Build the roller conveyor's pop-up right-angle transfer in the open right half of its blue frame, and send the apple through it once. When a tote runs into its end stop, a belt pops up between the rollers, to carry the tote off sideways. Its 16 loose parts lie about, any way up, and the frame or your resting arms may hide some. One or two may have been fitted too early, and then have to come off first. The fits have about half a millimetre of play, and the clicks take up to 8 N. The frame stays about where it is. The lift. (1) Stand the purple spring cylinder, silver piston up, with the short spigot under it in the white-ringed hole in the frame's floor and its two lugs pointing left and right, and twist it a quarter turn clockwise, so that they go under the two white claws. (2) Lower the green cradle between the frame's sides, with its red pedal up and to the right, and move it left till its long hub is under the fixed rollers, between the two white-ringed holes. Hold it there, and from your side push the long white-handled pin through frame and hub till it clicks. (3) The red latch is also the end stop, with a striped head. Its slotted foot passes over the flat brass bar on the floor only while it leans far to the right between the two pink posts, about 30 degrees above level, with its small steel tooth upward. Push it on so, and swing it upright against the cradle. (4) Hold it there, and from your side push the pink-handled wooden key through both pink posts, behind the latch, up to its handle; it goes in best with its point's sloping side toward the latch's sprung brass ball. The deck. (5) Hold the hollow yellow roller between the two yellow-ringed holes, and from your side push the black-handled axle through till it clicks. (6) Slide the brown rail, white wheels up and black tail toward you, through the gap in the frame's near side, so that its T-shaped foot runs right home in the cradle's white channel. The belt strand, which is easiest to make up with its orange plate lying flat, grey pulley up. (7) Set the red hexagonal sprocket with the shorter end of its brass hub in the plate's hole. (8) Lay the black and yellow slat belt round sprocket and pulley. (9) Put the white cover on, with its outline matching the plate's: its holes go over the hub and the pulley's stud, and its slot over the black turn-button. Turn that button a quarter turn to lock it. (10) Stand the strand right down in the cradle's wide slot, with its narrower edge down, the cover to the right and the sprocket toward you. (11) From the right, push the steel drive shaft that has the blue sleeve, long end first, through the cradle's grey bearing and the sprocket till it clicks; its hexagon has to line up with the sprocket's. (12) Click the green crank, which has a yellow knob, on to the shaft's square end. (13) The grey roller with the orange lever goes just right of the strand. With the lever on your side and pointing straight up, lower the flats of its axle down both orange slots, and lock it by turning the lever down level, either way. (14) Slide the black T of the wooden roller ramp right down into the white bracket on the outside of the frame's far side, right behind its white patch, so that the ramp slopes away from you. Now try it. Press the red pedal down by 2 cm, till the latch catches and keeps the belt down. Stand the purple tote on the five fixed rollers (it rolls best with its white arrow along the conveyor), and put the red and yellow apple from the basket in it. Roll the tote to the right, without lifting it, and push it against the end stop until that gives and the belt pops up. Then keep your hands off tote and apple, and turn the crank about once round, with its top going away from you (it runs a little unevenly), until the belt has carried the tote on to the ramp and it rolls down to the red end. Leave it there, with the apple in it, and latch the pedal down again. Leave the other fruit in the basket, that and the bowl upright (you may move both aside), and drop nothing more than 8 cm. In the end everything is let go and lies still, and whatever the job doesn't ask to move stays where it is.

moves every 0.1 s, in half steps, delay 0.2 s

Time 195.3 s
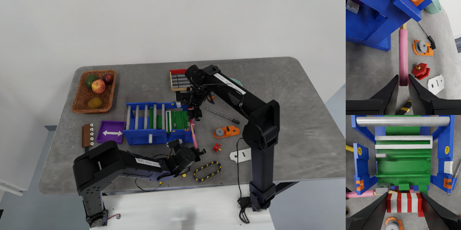C556 R517681373476597501496498600048 L527702340552557564573432500012

R501500496 L477472549515478497490
R501500496 L477472549515478497490
R501500496 L477472549515478497490
L477470549515478497490
L475470548513478496490
L475470548513478496490
L475472548514478499490
L475472548514478499490
L475470548515478497490
